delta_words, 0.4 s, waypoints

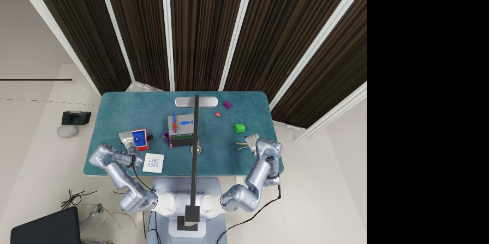R 433 1178 468, -3 100 8, -33 -8 94, 99, tips -29 71 129, -37 156 134, -34 78 77, -48 82 65, -65 81 58. L -358 1242 517, 1 100 1, -38 0 92, 36, tips -5 96 119, 12 123 147, 13 81 72, 32 79 72, 49 80 66. Camera 1347, 0 88 48, 100 0 0

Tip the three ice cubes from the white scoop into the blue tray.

R right 0 tipaway 0 open 5t500500500i500500500 L left 74 down 51 near 108 cw 15 tipleft 1 close 1t500500500i500500500l500500500
